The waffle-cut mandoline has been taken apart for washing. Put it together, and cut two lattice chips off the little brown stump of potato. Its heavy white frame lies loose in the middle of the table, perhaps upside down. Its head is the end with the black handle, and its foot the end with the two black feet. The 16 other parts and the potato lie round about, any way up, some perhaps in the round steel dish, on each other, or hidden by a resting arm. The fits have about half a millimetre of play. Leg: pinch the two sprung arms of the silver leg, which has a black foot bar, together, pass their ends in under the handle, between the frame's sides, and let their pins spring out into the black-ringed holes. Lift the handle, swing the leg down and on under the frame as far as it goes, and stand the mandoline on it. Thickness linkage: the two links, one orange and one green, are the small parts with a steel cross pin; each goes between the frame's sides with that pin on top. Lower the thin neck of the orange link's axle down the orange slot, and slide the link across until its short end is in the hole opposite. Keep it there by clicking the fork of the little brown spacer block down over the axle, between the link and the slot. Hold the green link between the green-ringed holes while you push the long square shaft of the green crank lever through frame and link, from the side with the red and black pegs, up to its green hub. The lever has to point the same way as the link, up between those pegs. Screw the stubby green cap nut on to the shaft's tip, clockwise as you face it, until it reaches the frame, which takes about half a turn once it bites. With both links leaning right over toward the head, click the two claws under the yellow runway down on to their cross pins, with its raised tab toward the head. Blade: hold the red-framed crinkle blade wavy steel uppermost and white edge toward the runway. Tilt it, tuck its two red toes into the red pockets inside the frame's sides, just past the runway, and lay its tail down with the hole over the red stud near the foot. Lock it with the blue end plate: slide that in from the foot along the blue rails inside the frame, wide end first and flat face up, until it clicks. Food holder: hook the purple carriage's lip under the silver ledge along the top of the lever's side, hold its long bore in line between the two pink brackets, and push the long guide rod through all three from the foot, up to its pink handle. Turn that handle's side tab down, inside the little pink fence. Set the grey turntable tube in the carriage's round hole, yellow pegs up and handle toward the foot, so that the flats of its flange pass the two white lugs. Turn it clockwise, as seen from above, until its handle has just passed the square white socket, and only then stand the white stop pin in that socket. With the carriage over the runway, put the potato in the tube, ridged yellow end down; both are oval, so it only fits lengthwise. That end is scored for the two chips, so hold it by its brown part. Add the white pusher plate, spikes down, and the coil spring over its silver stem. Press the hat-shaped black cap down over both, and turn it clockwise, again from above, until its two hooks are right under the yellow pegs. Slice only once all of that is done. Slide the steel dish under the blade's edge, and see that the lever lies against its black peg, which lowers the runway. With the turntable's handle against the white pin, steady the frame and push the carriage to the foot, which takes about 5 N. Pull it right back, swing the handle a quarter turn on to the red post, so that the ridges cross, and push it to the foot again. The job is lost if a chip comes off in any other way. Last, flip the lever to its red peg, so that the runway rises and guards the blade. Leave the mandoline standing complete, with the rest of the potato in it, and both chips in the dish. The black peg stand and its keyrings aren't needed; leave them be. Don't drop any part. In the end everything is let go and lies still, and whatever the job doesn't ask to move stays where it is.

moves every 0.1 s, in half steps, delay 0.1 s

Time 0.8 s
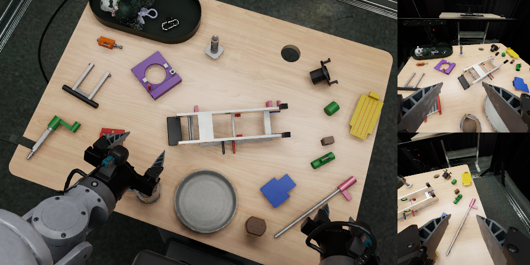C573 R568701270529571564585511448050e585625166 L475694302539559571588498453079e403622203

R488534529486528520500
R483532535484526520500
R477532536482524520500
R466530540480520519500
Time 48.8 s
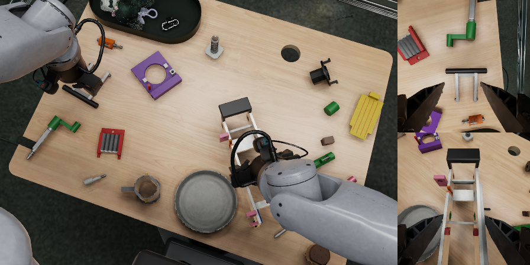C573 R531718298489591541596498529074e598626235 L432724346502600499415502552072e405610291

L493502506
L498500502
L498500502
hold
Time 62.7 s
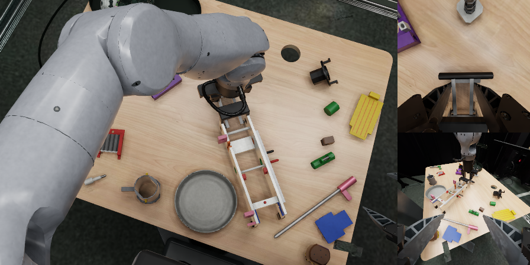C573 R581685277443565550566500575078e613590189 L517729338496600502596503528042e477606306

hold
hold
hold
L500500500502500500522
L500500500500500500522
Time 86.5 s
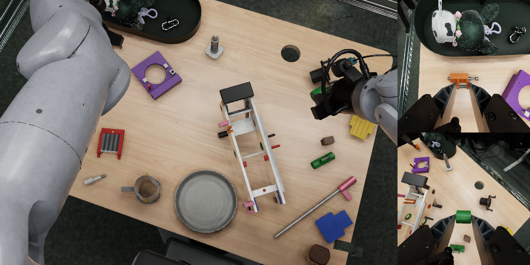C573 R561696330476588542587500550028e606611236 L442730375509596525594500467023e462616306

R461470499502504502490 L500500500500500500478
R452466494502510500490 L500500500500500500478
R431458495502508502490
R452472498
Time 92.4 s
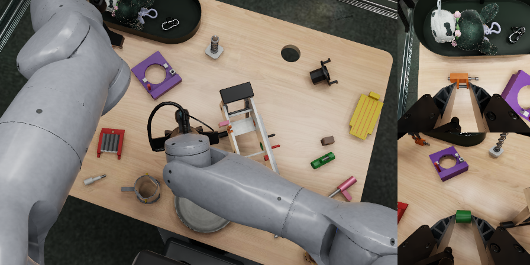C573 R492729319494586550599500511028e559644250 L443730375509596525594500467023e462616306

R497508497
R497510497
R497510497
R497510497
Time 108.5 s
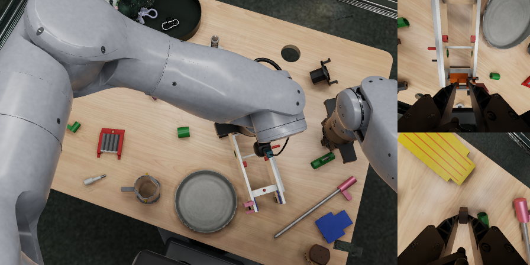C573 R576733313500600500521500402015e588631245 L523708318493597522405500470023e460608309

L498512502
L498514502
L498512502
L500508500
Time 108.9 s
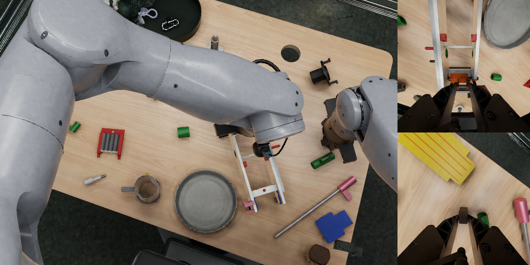C573 R576733313500600500521500402016e588631245 L523711319493597522405500470023e461609309

L500506500
L498506500
L498506500
L500508500
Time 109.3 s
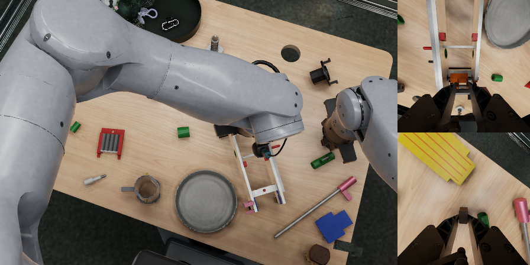C573 R576733313500600500521500402016e588631245 L523712319493597522405500470023e461609309

L498506500
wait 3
L500500502
L502500502
L504500501
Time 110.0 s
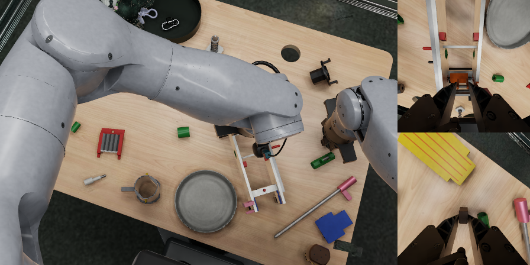C573 R576733313500600500521500402016e588631245 L523712319494597522404500470023e462610309

L507500503
L509500502498500500490
L509500502
L504498501
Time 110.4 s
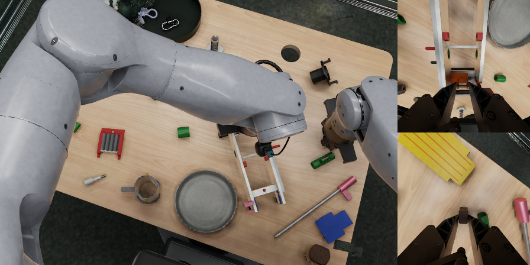C573 R576733313500600500521500402016e588631245 L524713320493597522404500471023e463610308

hold
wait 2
L502500502489500496490
L500500502478500495490
L497500505474498492490
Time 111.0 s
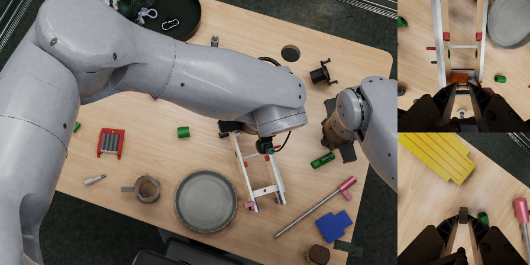C573 R576733313500600500521500402016e588631245 L525713320494599516404499471023e462610308

L497500505472498492490
L497500507472498492490
L497500507472498492490
L497502507472498492490
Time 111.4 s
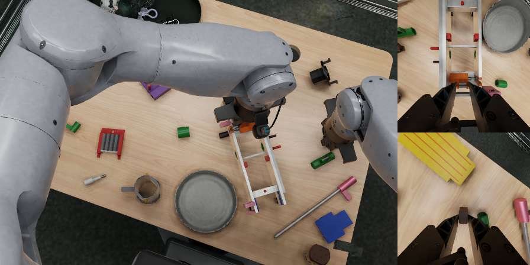C573 R576733313500600500521500402016e588631245 L525713320501600495404499472023e459611308

L497502507474498492490
L497500507478498495490
L499500506485498497490
L499500504494498499490
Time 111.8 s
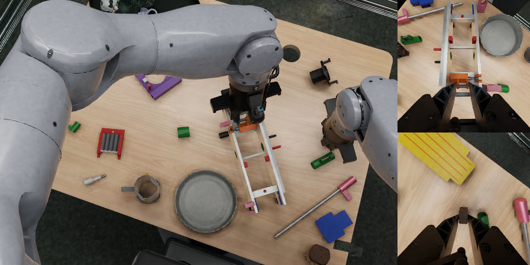C573 R576733313500600500521500402016e588631245 L524714321506597477404499472023e458613308

hold
L498498502500498500514
L498498502500498500506
hold
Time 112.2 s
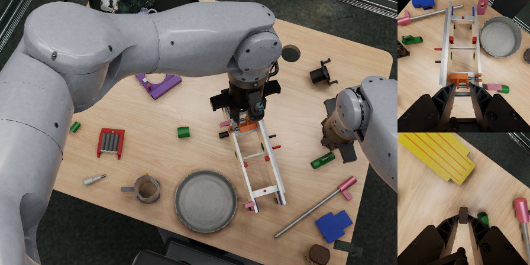C573 R576733313500600500521500402016e588631245 L524714321506597476404499471031e459614307

hold
hold
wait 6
R500486502 L499488504
R500470502 L499476506
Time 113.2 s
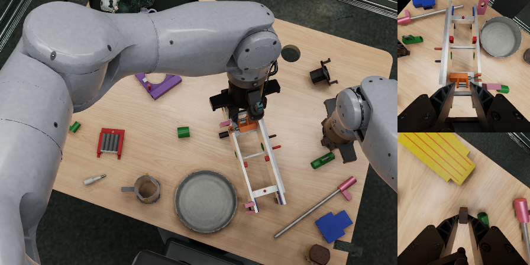C573 R575733313500600499521500402016e588631244 L524713321506597476404499471029e459613308

R495446505506496499490 L500470510
R492430508511492495490 L500472508
R487440507520484489490 L498454509502504500500
R485454505526478486490 L498436509502510500500
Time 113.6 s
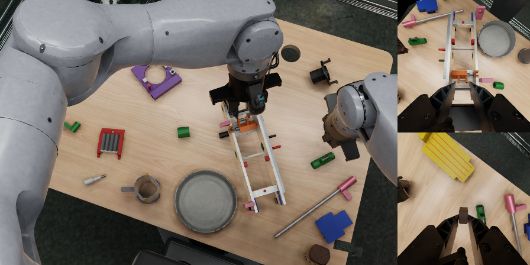C573 R574723314502600505526504403016e593628241 L524707322506597476404499471029e457610309

R479470497526476486490 L503434505507520496500
R481476496526476486490 L504442501511530495500
R478482495524476487490 L501452494512536497500
R478484495524476487490 L501460494512534497500
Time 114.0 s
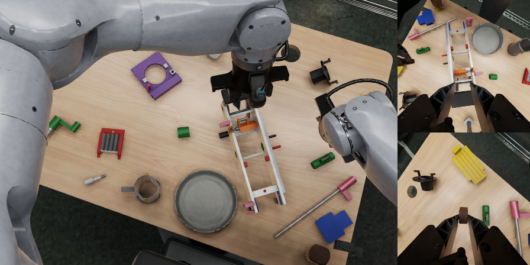C573 R570716315511596526543519412016e599626234 L524695323504598480401502487029e454603311

R478486495524476487490e509504467 L500468492512534497500
R478486495524478487490e507506468 L498470492512534497500
R476488495524478487490 L500470492512534497500
R476488495526476486490 L500472492512534497500
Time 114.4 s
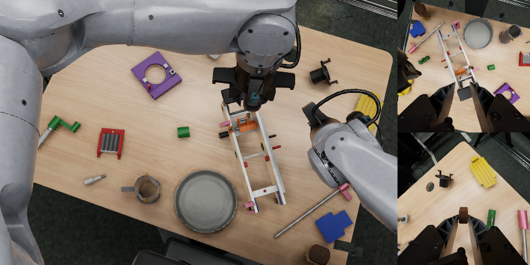C573 R566712316515586548562530427016e601626228 L525687321502599489401504516029e452597312

R478490493524476487490 L502472489512534497500
R478492493524476487490 L502474489512534497500e497466503
R478492495524478487490 L502476489512534497500e497466503
R478492493524478487490 L498476492512534497500
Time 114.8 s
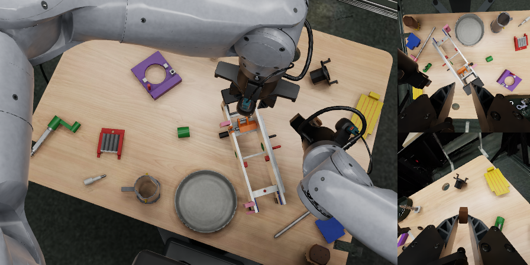C573 R562709317514575565575534444016e602626225 L525682319503600496407504537029e450593313

R476492495524476487490 L502476489510534498500
R478494495524476487490 L502478489510534498500
R478494495524478487490 L502480489512534497500
R480494494523478485490 L500482490512534497500
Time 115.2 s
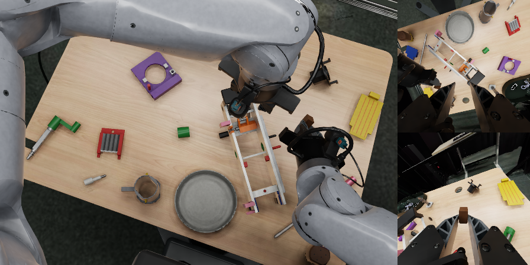C573 R557706317508558581588534467016e602627222 L526676317505600504421501562029e449588313

R479494497523478485490 L502484489510534498500
R479494497524478487490 L502486489510534498500
R477494497524476487490e493514487 L504490489510534498500
R479494497523476485490e493514487 L504494491510534498500
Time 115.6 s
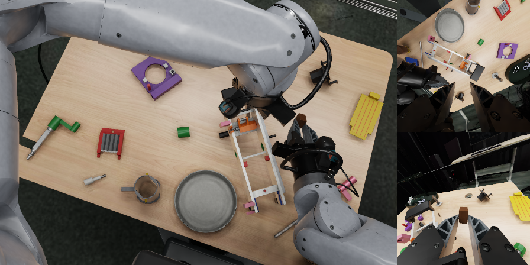C573 R552704317500543590595529487016e601628221 L526673316508599510437497578029e447587313

R479492497524478487490 L507522496510528498500
R477490499524478487490 L508546498508522498500
R475492497524478487490 L500538492500512500500
R475490499526478486490 L496516493
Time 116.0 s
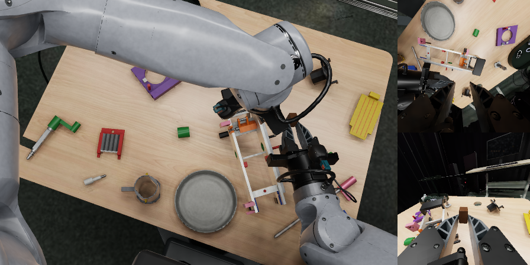C573 R548701317487526596598519508016e600630220 L528677316512598515452493588029e446589313

R475490499526478486490 L498504498
R473490500526476486490 L500504498e511480502
R471488500523476485490 L500504498e511476502
R471486500523478485490e485518495
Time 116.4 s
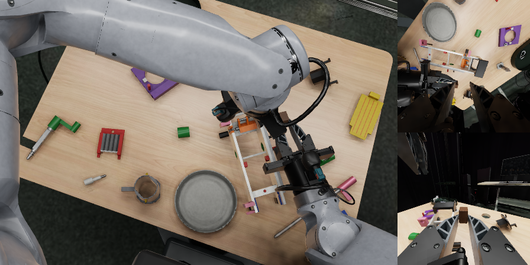C573 R542698317472510596596504527016e598633222 L528678315513598514453494588029e446588313

R468476503526478486490e484518493
R469478501526480488490
R480486502515488493490
R485486505505496497490 Le508484500
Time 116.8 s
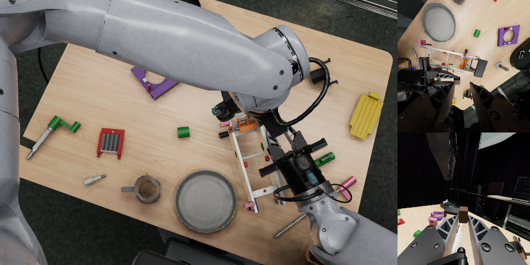C573 R536694317458497591590489542016e595635222 L528678315512598514453493588029e447587313

R480478504506496499490 Le510480500
R480476504506496499490 L499498504
R485480505506496499490e497506488
R487480505e497506486
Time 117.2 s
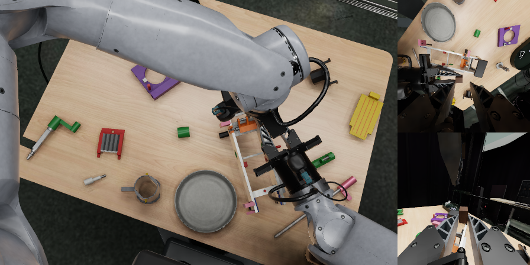C573 R532692317454495589588485544016e595635222 L528678315512598514453493588029e448584313

R492490502502500500490
R491490498
R494488501502500500490 Le508486500
R492488502504498499490 Le510482500
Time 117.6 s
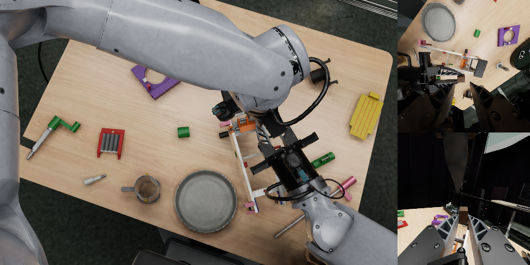C573 R530690317453494588588484545016e595636221 L528678315512598514453494588029e448584313

R495490503
R497490503
R497490505e498506490
R499492504e496506491
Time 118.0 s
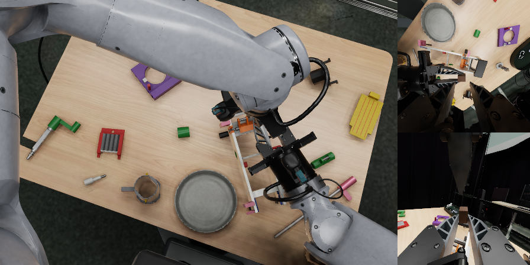C573 R529689317453494588587483546016e595636221 L528678315512598514453493588029e449582313

hold
hold
hold
hold
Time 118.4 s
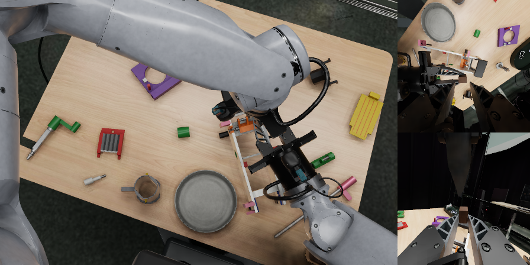C573 R529688318453493588587483546016e594637220 L528678315512598514453493588029e450582313

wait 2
L500514502502500502500
L502524502505498503500
L500522500
L500516500
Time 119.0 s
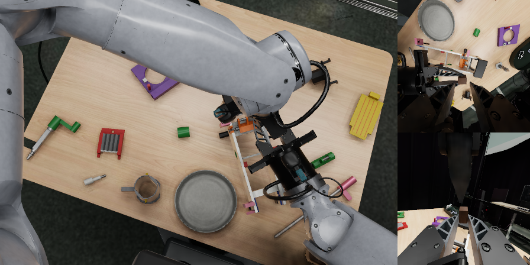C573 R529688318453493588587483546016e594637220 L528681316511598516452491587029e451583313

L501516504
L500516500
L500514500
L500512500
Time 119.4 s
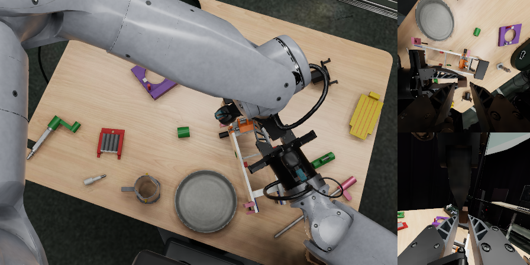C573 R529688318453493588587483546016e594637220 L529683316511598516452491587029e452585313

L500512500
L500512500
L500512500
L500508500
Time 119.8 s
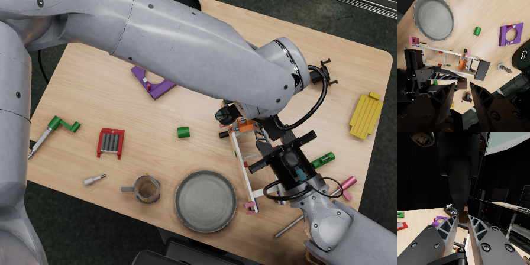C573 R529688318453493588587483546016e594637220 L529685317511598516452491587029e452586313

L500504498
L500502498502500500471
L500502498502500500471
L498502500500502502481
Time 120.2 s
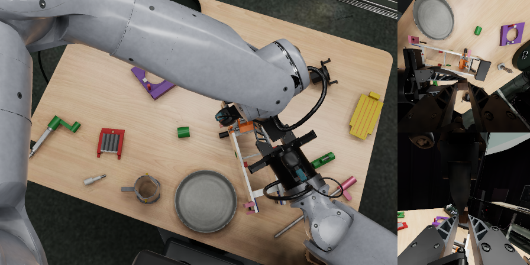C573 R529688318453493588587483546016e594637220 L529686317511598517452491587020e453586313

L498502500500502502481
L498502500500500500481
hold
hold
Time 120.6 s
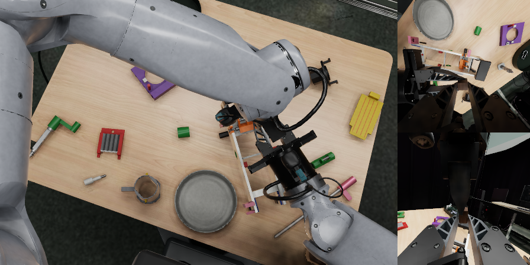C573 R529688318453493588587483546016e594637220 L529686316511598517452491587020e453586313

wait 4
R500500500500500500514
R500500500500500500511
R500500500500500500508
hold
hold
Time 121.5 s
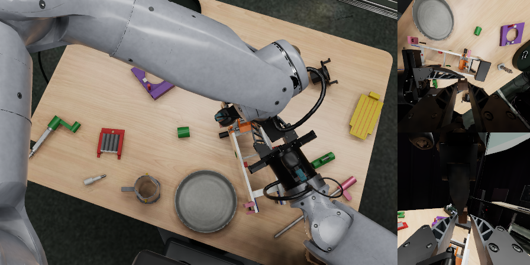C573 R529688318453493588587483546026e595636219 L529686317511598517452491587020e452587313

hold
R506500490
R512502479
R516506470
R514508470
R513506475
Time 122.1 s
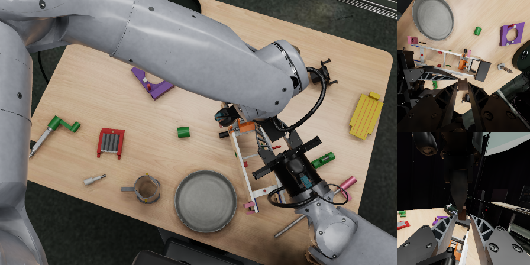C573 R531688314453492588587483546026e596636217 L529686317511598517452491587020e452587313

R510506479
R506506482e500502480
R505504485e498504480
R505504487
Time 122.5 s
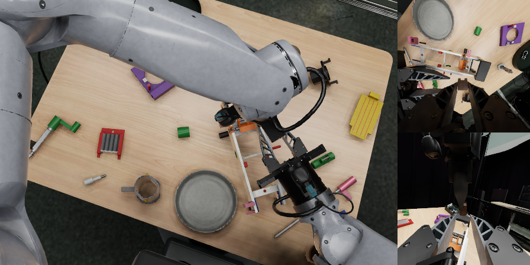C573 R533688311453493588587483546026e597635214 L529686316511598517452491587020e452587313

R506504488
R506502490
R506502490
R505502493
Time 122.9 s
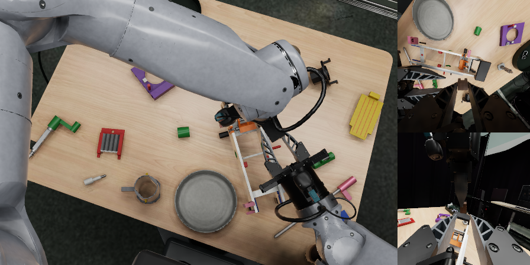C573 R534689309453493588587483546026e597635213 L529686317511598517452491587020e453587313

R501502496
hold
hold
hold
R518494478498500498513 L493498495500506508490
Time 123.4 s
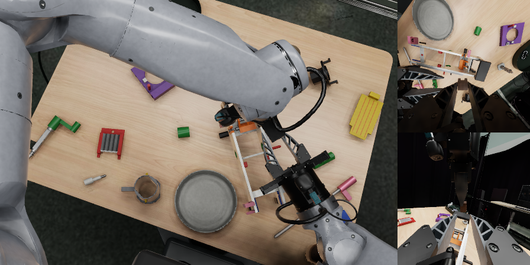C573 R534689308453493588587483546026e598634211 L529686317511598517452491587020e453587313

R536488457493500497513 L484498493500512516490
R550502456482502492507 L482526492501518522490
R549516464471502490500 L477556491499520525490
R534510480480502492500 L483550487498512519490
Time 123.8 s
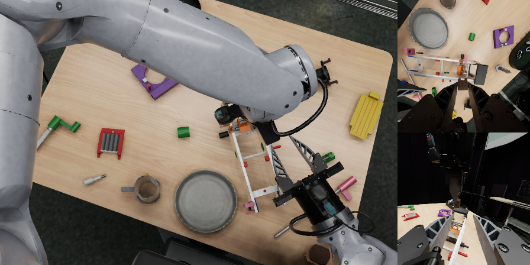C573 R541689301453503588587485546038e603627207 L525689316500599516463485592020e458586313

R532508489484502491500 L488552492499508513490e540508495
R530516489478502493500 L487564499500510510490e543514492
R531512491480500492500 L484560502501508512490
R535516492477500491500 L491534498499502506490
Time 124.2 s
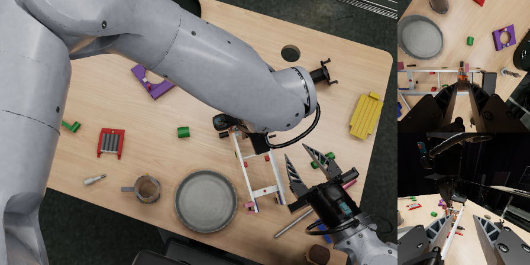C573 R547692298455519588587488547038e607619204 L523700315492598517471482594020e465589312

R541522493471502488500 L499512496
R544522494468504487500 Le516482497
R544520496469504489500 Le520478496
R545522498471502488500 L501498504
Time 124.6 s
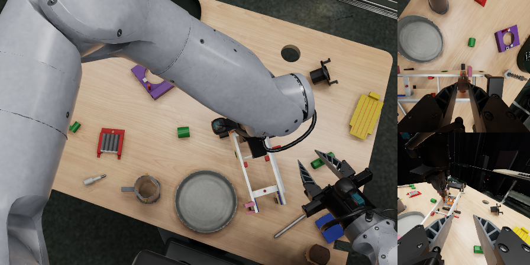C573 R555698296459542581587492548038e610612202 L522703314490598516472482594020e468590311

R546522502471502488500
R542522505471504488500
R540522505471502488500 Le514484497
R538524506471502488500 Le518480496
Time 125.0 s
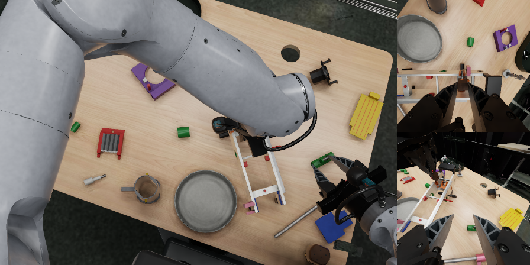C573 R564704295465563569588496548038e612609202 L522703314490598516472482594020e470588311

R543528509471504488500
R536534513471504490500e494520520
R530534516473502490500e493526524
R515524511482502494500
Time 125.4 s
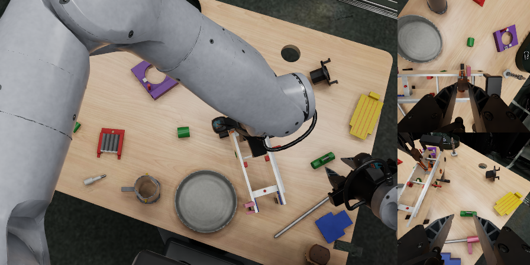C573 R572711296473580553589498546038e612610205 L522703315490598516472481594020e472586310

R505522511491500498500 Le513486495
R503524514496500499500 Le515482495
R501524512496500499500 L498498502
R498520509
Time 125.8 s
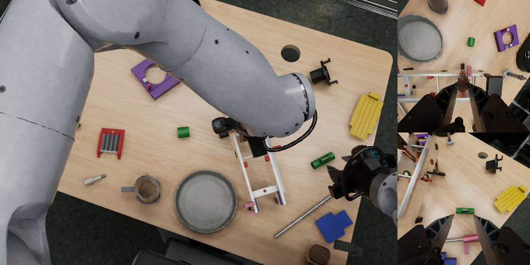C573 R574716298476584548589500546038e610613209 L522703314490598516472482594020e474584310

R500516508496500499500
R501514504
R497512505
R499512504 Le511488495
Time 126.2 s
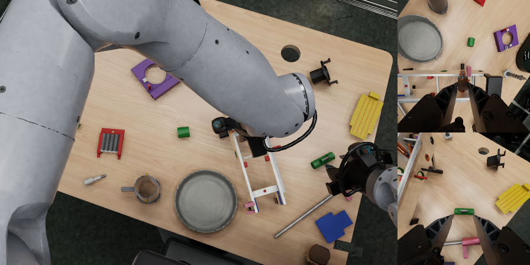C573 R574719299476586546589500546038e609616211 L522703314490598516472482594020e474583309

R498512502498500498500 Le513488495
R498512502
R498508502
R500504502
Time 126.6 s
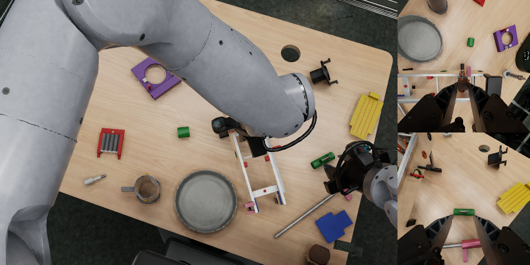C573 R574721300477586545589500546038e609617213 L522703315490598516472481594020e475582309

hold
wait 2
R497514505 L500506502
R494524512 L500512502
R489528513 L498516502
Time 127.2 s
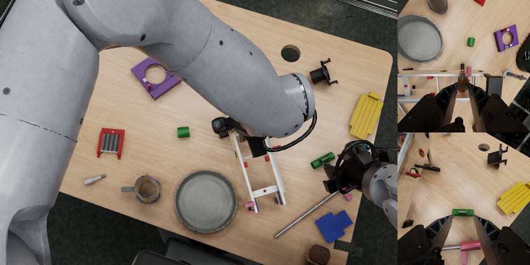C573 R574723301477586545589499545038e608618214 L522704315490598516472482594020e475582309

R488526511 L498516502
R491520506 L498512502
R495514503 L498514502
R494512501 L496516501
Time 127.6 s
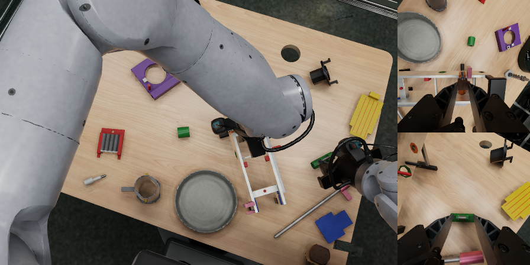C573 R573727303477586546589499546038e606622217 L522706315490598516472482594020e476585309

R494510499 L496514501
R496508499 L498510500
R498506498 L498510500
R497504497 L498512500
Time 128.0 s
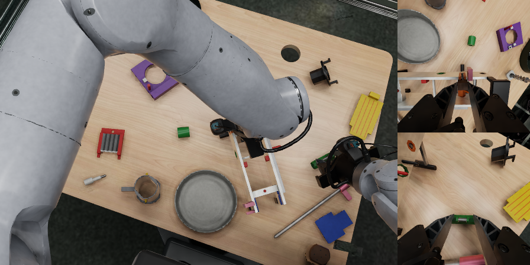C573 R572728304477586546589499546038e606622218 L521708315490598516472482594020e476586309

R497502497498500500462 L498512502
R499502496498500500462 L498512502
R498502498498500500477 L498508500
R498502498500500500478 L498504498
